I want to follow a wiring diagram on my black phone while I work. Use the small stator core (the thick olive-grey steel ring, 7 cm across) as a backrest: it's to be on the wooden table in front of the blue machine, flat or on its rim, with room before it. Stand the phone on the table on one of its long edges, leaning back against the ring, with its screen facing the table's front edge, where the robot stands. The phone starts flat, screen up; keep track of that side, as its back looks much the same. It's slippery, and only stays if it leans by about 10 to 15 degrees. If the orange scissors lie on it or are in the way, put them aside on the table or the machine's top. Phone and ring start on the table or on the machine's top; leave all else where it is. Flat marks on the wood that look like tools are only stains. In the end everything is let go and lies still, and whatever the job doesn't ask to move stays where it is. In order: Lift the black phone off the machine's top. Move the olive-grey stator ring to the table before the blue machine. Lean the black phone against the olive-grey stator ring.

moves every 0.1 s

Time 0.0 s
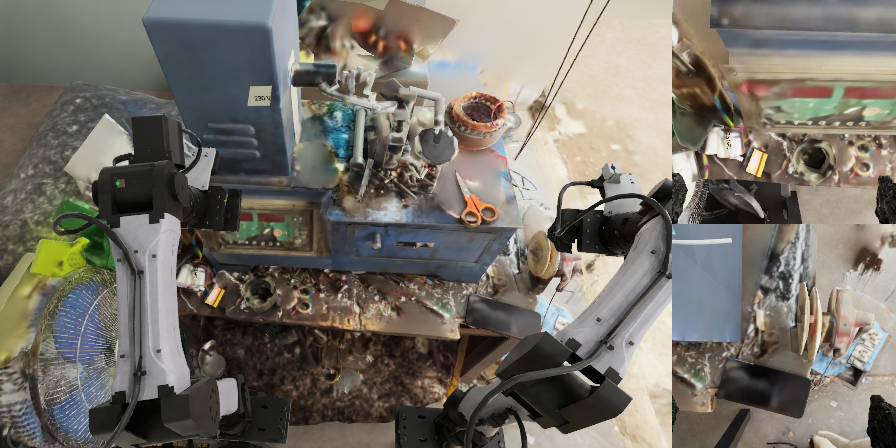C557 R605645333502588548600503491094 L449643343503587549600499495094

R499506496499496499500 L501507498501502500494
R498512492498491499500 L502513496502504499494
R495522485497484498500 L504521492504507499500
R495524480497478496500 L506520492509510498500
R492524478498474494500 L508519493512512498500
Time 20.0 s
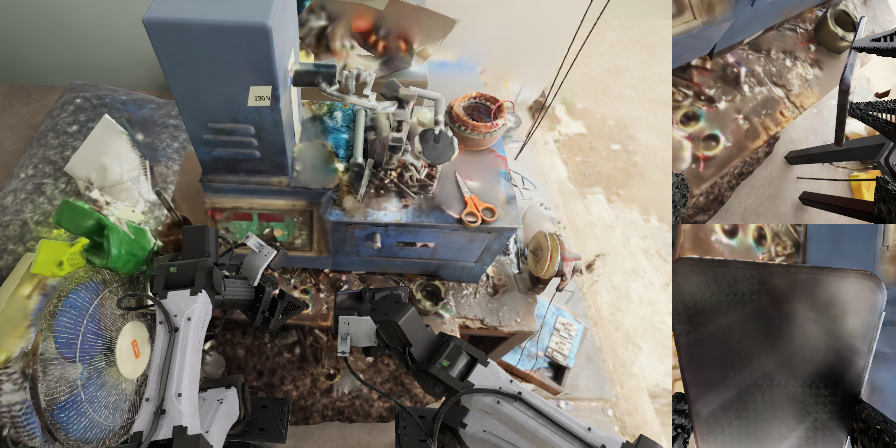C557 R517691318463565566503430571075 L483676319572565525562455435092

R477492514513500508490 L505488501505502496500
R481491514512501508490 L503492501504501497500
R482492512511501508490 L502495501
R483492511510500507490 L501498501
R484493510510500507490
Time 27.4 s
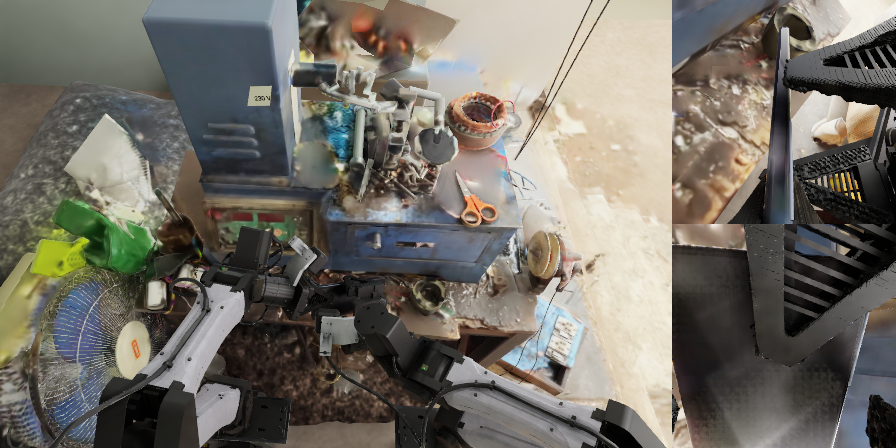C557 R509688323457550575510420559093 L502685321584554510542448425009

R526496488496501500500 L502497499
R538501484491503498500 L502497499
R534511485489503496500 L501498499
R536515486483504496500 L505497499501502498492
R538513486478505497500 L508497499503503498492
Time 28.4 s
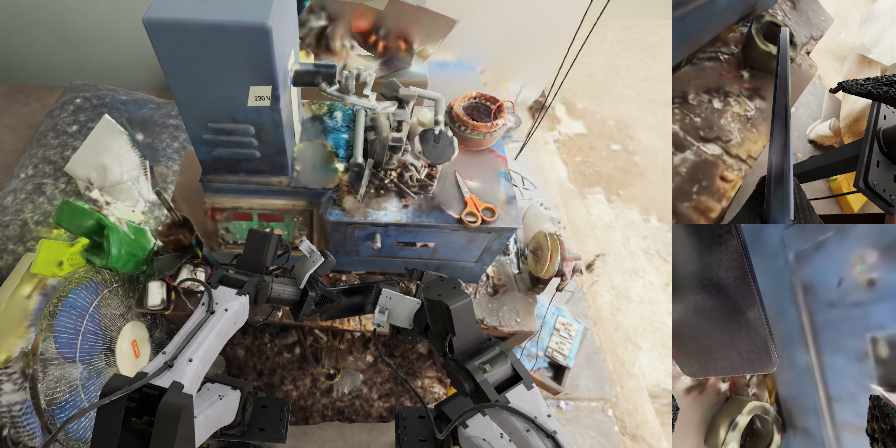C557 R536680322472563572530434569093 L506684319587550507535450420009

R527511479476501503500 L518494502508504495492
R522510481479500502500 L515494502507504495492
R521509480478499503500 L520494503509504494492
R521510477476498504500 L525494503511505493492
R518509480479500504500 L522496502509504495492
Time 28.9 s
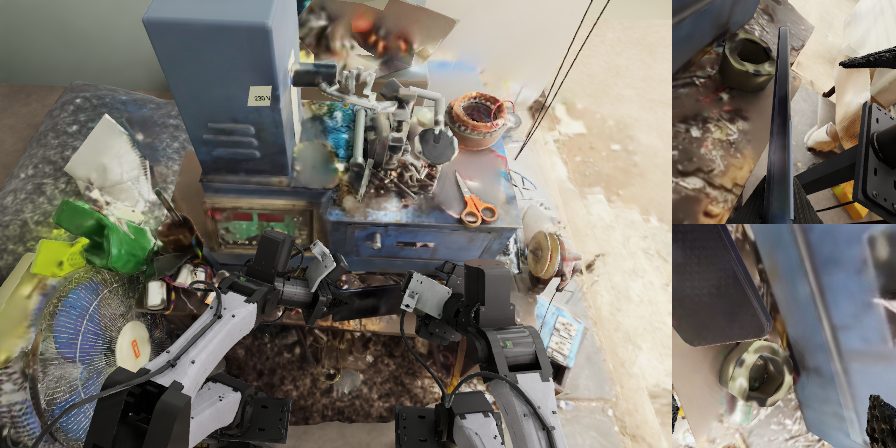C557 R551679321481576562541449575093 L513682317590544503525455414009

R517507479479499506500 L528499505510504494492
R517507477477499507500 L535503508511504494492
R516505480480500507500 L531506508510503495492
R514505480480500508500 L534506510511501495492
R515505477478500509500 L537505514514499494492
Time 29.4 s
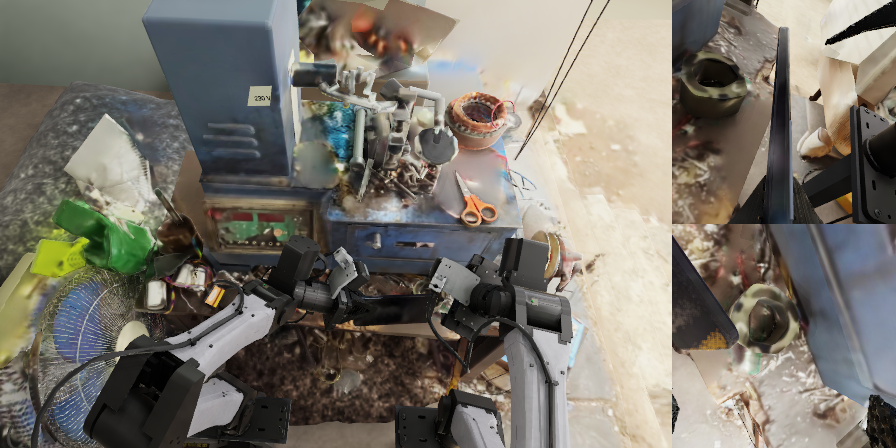C557 R563678320485586548550465579093 L524684315592538496512460409009

R513502479482501509500 L534505514513499495492
R515500480481502509500 L536506514513499494492
R516503478478503511500 L539504516515498492492
R510501479481502511500 L534502515513498493492
R512501479480503511500 L532502516513497493492
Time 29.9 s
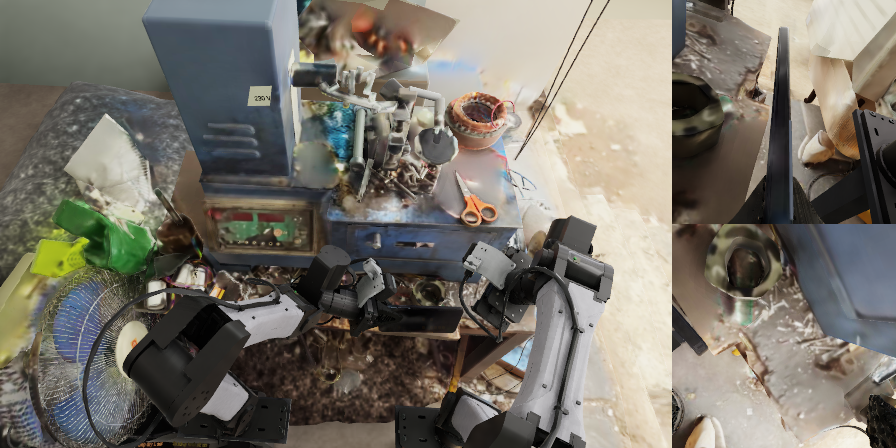C557 R576676321487593535559479578093 L537690313593534490503466406009

R510502476480503511500 L530499519514496492492
R513500477480505510500 L530500518513496493492
R503503477484502509500 L526502519512496493492
R491504477487499508500 L522500521512495493492
R485504478489498508500 L520499523511494493492
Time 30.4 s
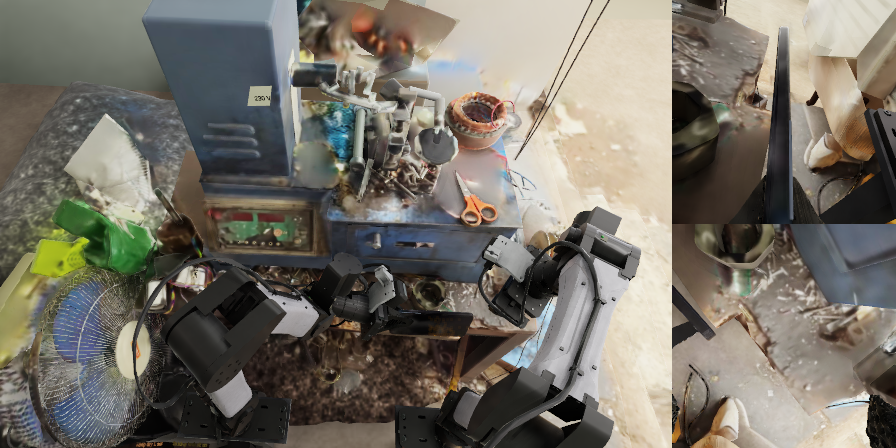C557 R584675320487596525565489576093 L543697313594532489499471404009

R485504480491498508500 L517496521510494494492
R486503482492498508500 L514495520510494494492
R486504483492498508500 L513495519509494495492
R487503484493498508500 L511498519508494496492
R489503487494499507500 L510501518508494496492
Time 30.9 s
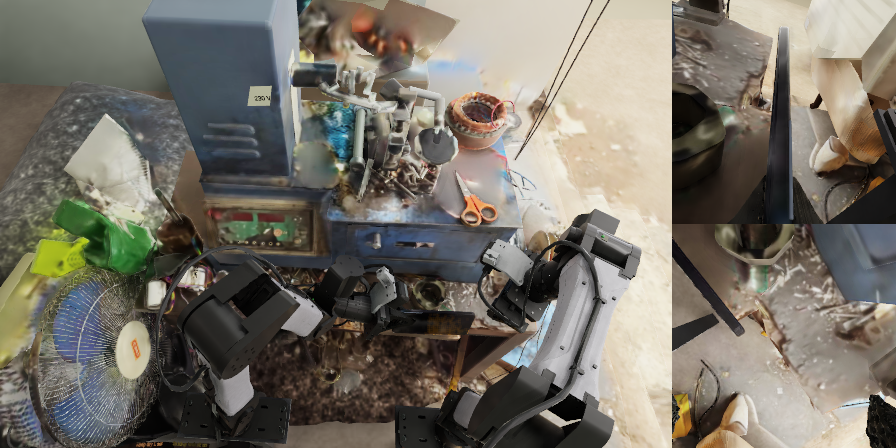C557 R582676317484597520564495577093 L544699314595531490498473404009

R491502490496499506500 L510501518508494496492
R493501495498499504500 L510500518507494497492
R495500498499500503500 L509497517507494497492
R497500500 L508495516507494497492
L508495516507494497492
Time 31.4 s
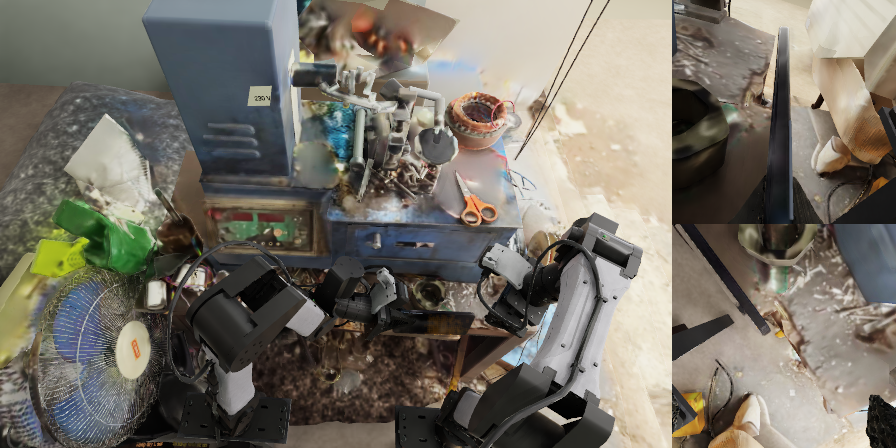C557 R580676314480597517563500577093 L545700315595530490498474404009

L508496516507494497492
L508496516506494497492
L507496514506495498492
L506494511505496498492
L504495507503497498492
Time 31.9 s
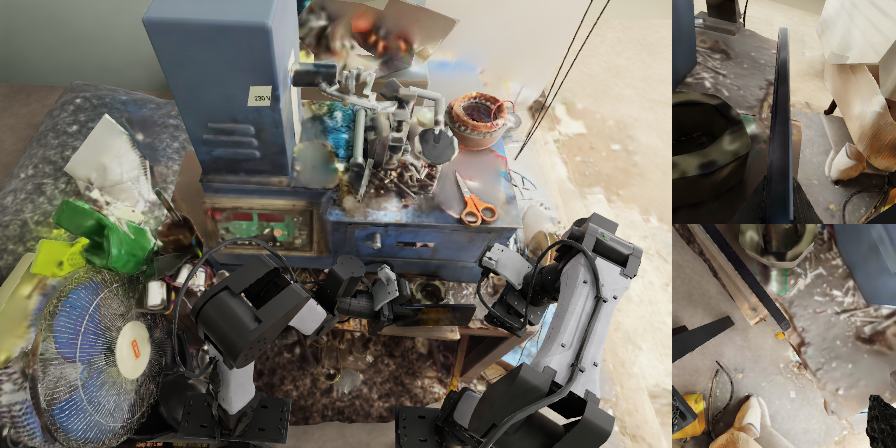C557 R580676315480596517563500577093 L546699318596529495502479402009

L502498503
hold
hold
L499502499
L499502499
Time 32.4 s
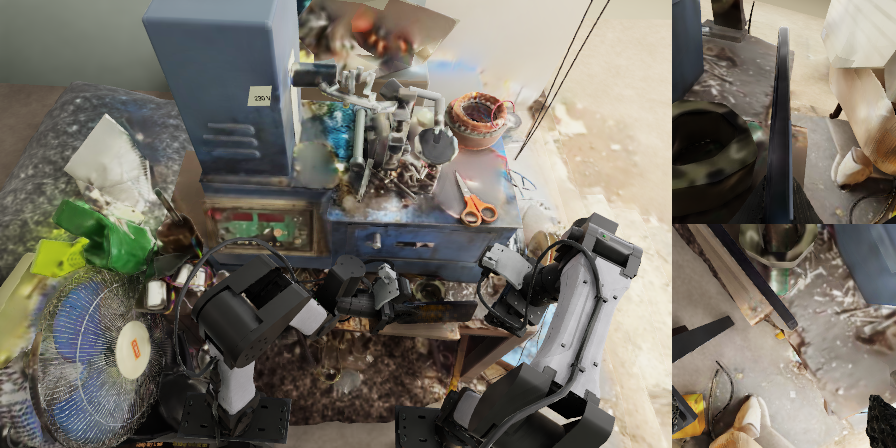C557 R580676315480596517563500577093 L547699319596528497503480402009

L499502499
hold
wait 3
L499503502
L498506504
L498509506
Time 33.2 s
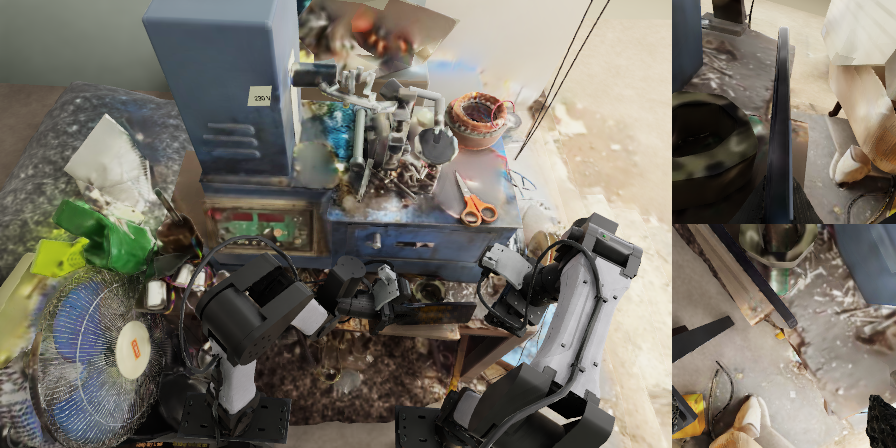C557 R580676315480596517563500577093 L547701319596529497503478402009

L498507507
L498504509502501499492
L499501508
L499503505
L498505503
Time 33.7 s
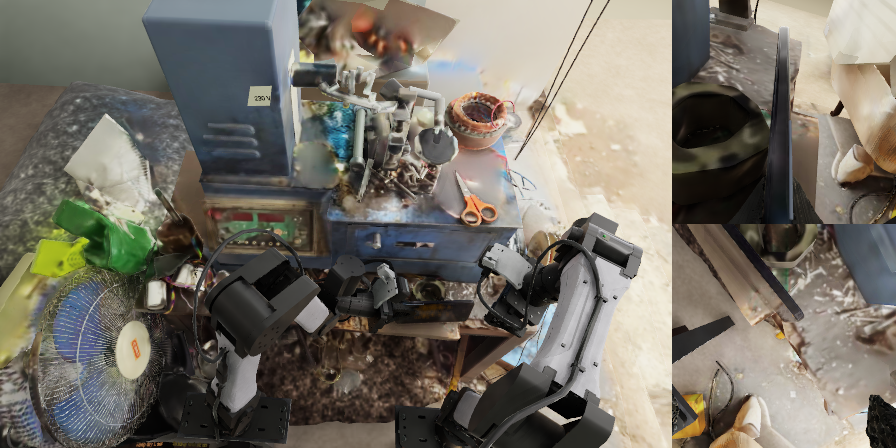C557 R580676315480596517563500577093 L547703321596529497503478402009

L498507503
L497510502
L497509502
L497508502
L496508502
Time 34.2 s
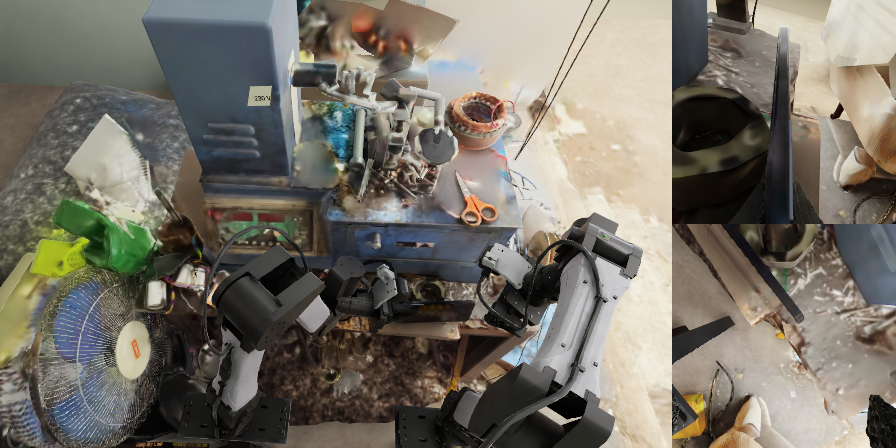C557 R580676315480596517563500577093 L547703321596527496502480402009

L496508502
L496508502
L496507502
L496507502499500503492
L496507501498500503492
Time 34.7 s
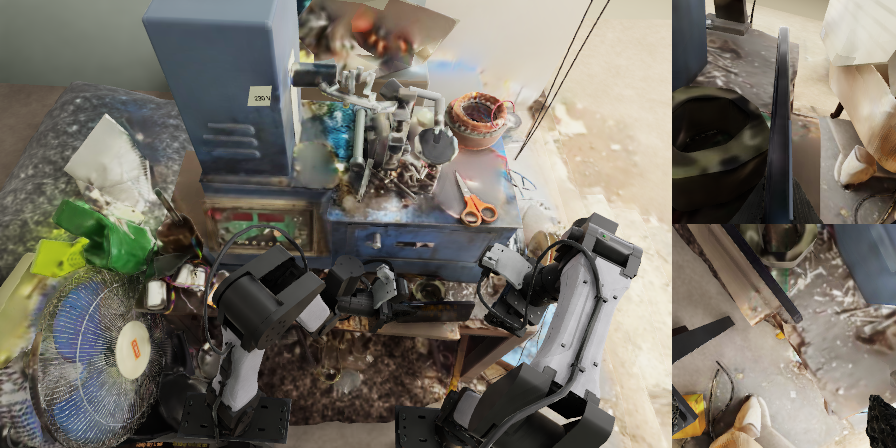C557 R580676315480596517563500577093 L547704321596526495501481402009

L497507501498499503492
L497507501498499503492
L497507501498499503492
L497507501498499503492
L497507501498498503492
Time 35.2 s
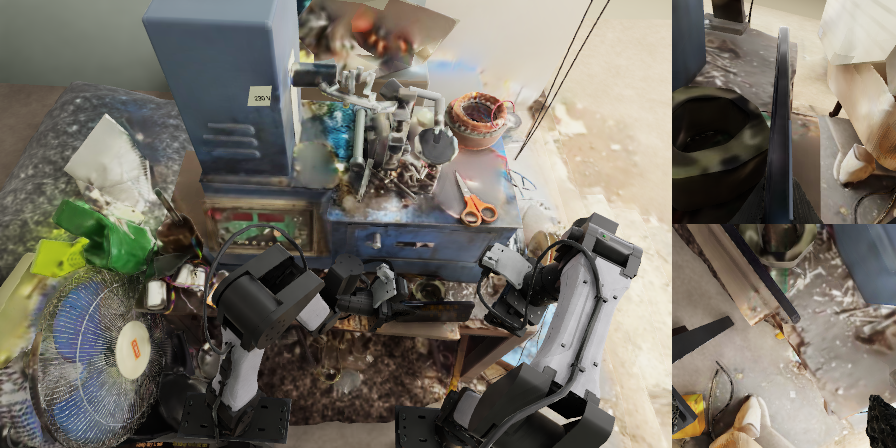C557 R580676315480596517563500577093 L547704321596526494499481402009

L498506500498498503492
L498506500498498503492
L498506500498498503492
L498506500498498502492
L498505500498498502492
L498505500498498502492
L498505500498499502492
L498505500
L498505500
L498505500
L498505500
L498505500
L498504500
L498504500
L498505500499499502536
L498504500499499502536
L500500499500500500526
L506485496504504494500
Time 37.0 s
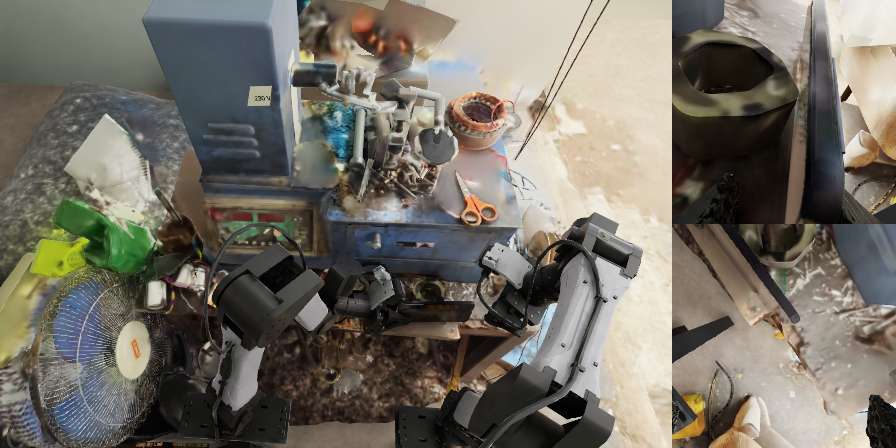C557 R580676315480596517563500577093 L544710323593535499508475403044

L509481496505505491500
L509480496505505491500
L508481497505505492500
L507484497504504493500
L505487498503504494500
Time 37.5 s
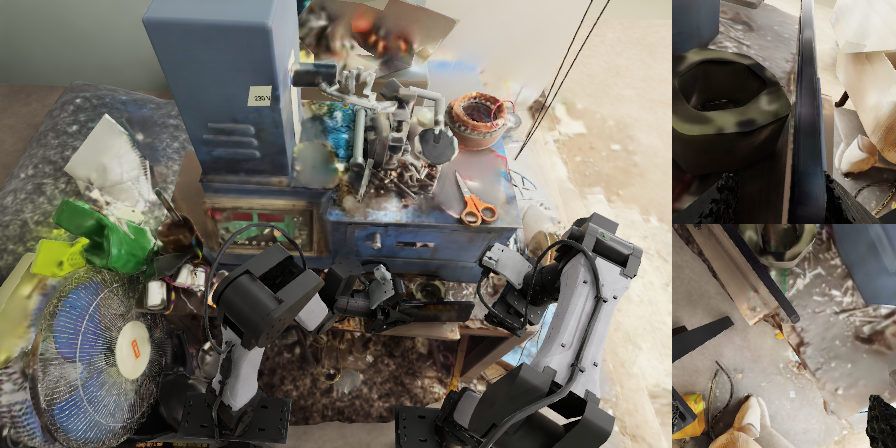C557 R580676315480596517563500577093 L545708322595532497505478403044

L500487499503503496500
L494489500502502497500
L486489501
L479486502
L474485502
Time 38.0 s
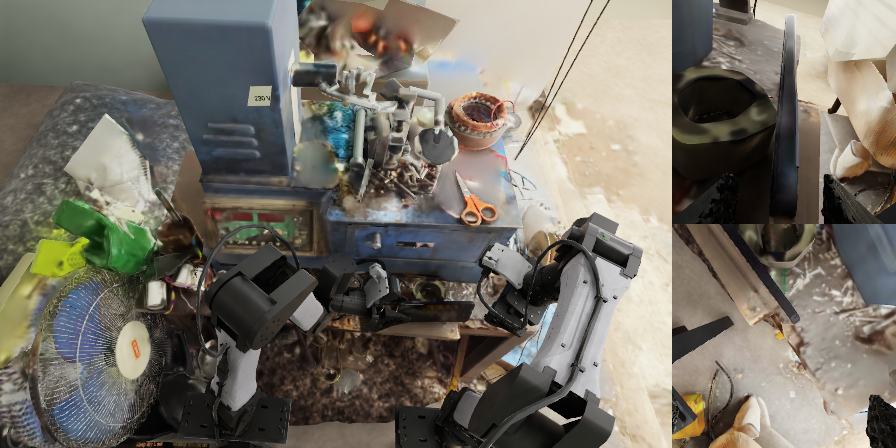C557 R580676315480596517563500577093 L542703322596527496502479402044

L473487501
L472487497
L472484494499500504500
L472476492498501504500
L472472490498501504500
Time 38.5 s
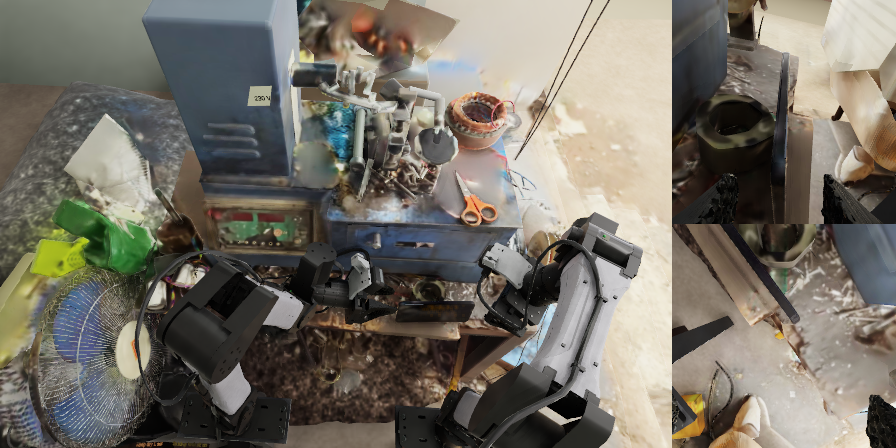C557 R580676315480596517563500577093 L533692323597524498502484401044

L472474488496501505500
L472475487494501506500
L480488489494501506500
L488498493494500505500
L493506495494500505500
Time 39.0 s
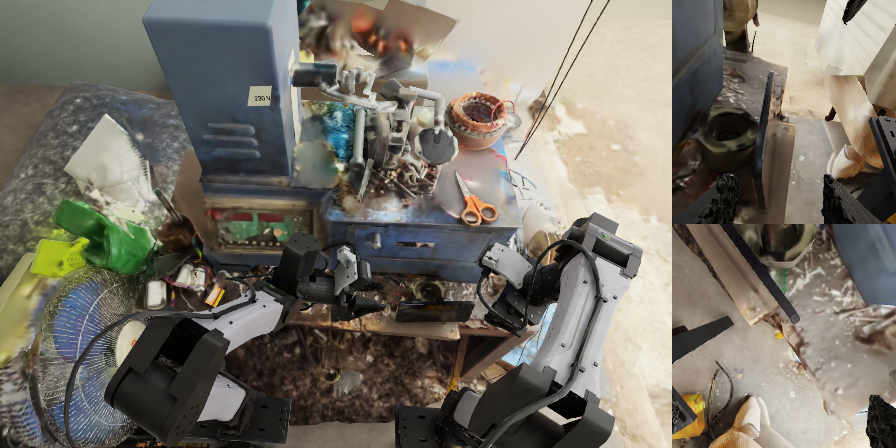C557 R580676315480596517563500577093 L527683320597526497501482402044

L495506497496500504500
L496503498497500503500
L496501499
L497500500
L498498501
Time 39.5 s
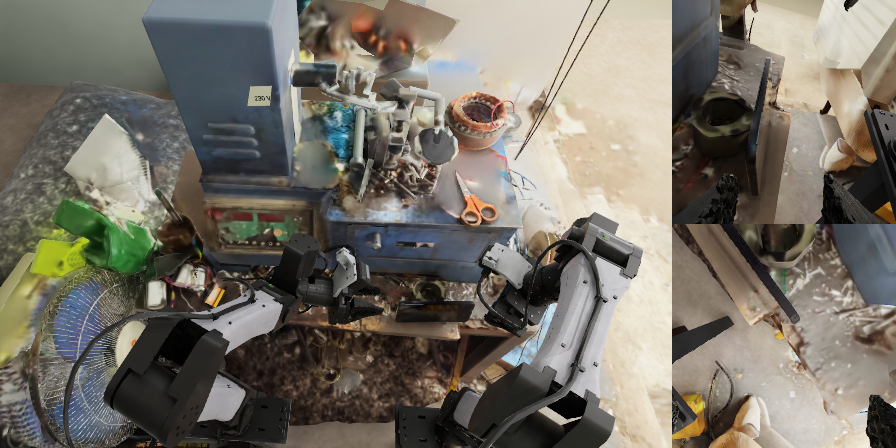C557 R580676315480596517563500577093 L526684319596528495502478402044

L499497501
L500498501
hold
hold
hold
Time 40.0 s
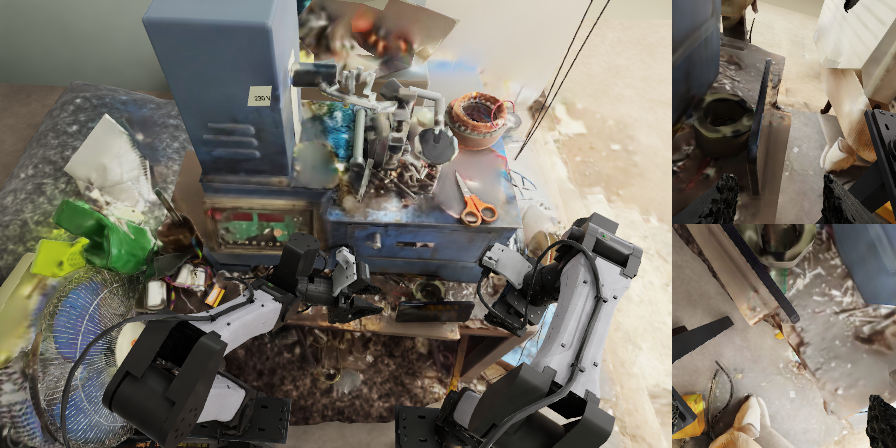C557 R580676315480596517563500577093 L526684319596529495502479402044

hold
hold
hold
hold
hold
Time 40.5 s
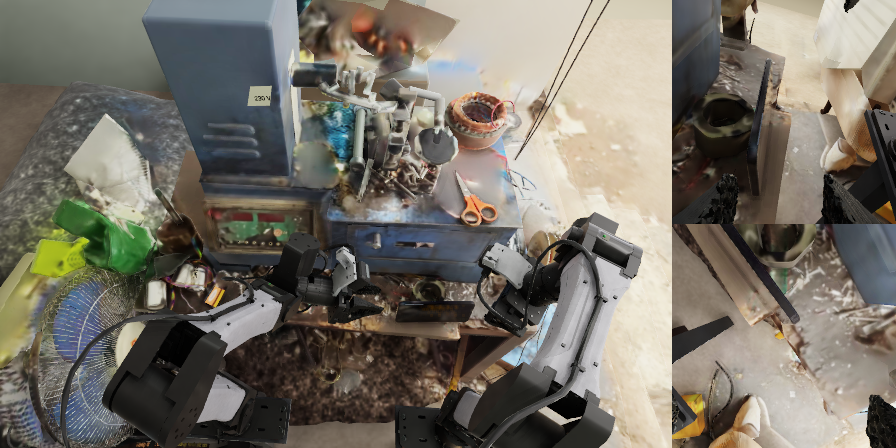C557 R580676315480596517563500577093 L526684319596529495502479402044

hold
hold
hold
hold
hold
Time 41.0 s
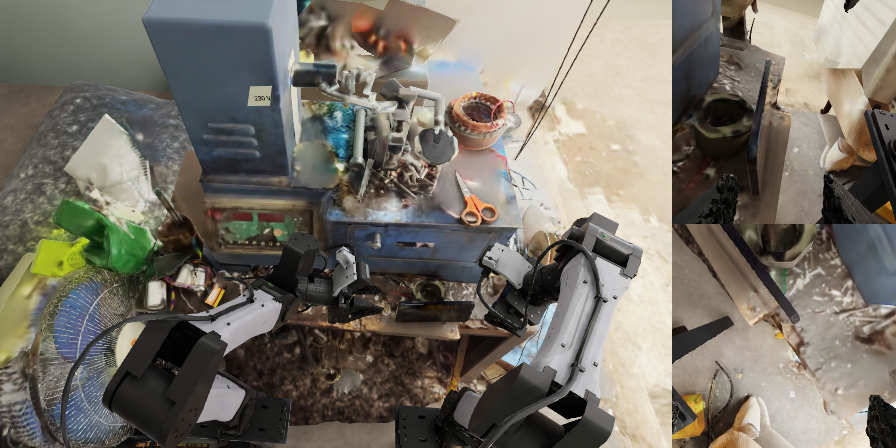C557 R580676315480596517563500577093 L526684319596529495502479402044

done
